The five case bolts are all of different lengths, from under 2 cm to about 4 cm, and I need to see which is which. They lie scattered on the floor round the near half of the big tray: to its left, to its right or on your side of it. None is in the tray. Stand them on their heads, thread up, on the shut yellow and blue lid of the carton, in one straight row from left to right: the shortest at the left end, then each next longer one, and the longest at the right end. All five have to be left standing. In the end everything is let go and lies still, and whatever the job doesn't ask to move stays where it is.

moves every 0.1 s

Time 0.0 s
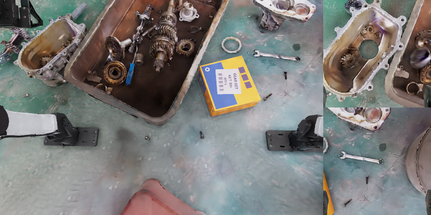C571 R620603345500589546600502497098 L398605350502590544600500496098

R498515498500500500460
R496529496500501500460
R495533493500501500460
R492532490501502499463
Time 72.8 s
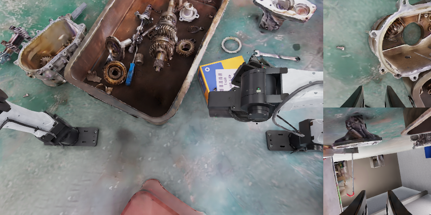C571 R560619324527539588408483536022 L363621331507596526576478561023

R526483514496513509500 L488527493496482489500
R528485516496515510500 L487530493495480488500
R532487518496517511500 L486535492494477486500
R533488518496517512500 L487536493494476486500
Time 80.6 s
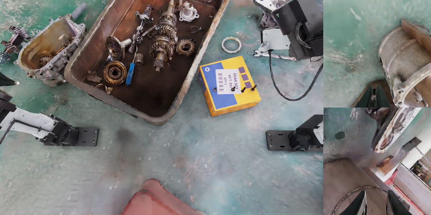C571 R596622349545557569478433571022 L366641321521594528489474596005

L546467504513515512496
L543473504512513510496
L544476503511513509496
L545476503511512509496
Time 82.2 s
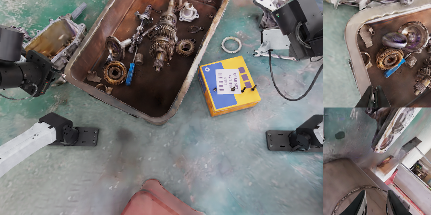C571 R596622349545557569478433571022 L418623319510586550557454568005

L516486504512493506496
L517485505512493506496
L522481506513495505496
L529478507515498504496
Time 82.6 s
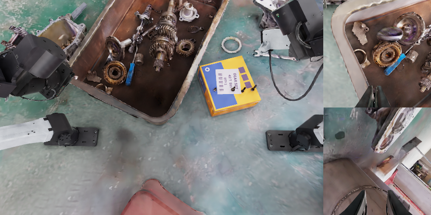C571 R596622349545557569478433571022 L428624318503584553567459561005

L525477508515498501496
L527477507514499501496
L531478506514502502496
L536477505514505502496
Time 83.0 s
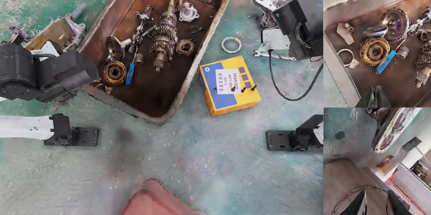C571 R596622349545557569478433571022 L441622319498578562577461551005

L538479505513506503496
L540479505513507503496
L542480504513508503496
L544481504513509503496
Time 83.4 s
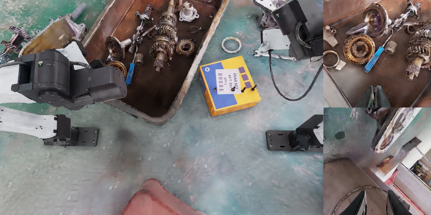C571 R596622349545557569478433571022 L454622319497572569585466539005

L545480504512510503496
L544481503512511503496
L545482503512512505496
L545483502512512506496
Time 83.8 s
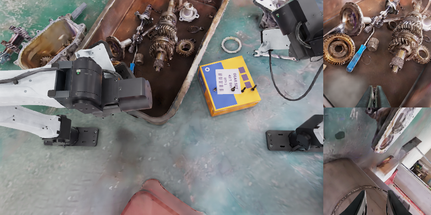C571 R596622349545557569478433571022 L466622319499566575591469528005

L545483502511512507496
L545484502511513507496
L546484502511514507496
L543484501511513507496
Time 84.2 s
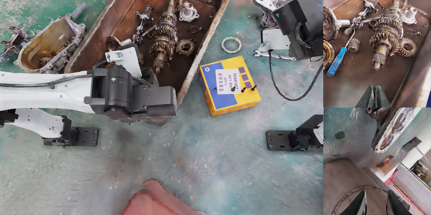C571 R596622349545557569478433571022 L483623319504559581597478512005

L543485501512514509496
L545486500512514509496
L539486500511513509496
L539487500511513510496
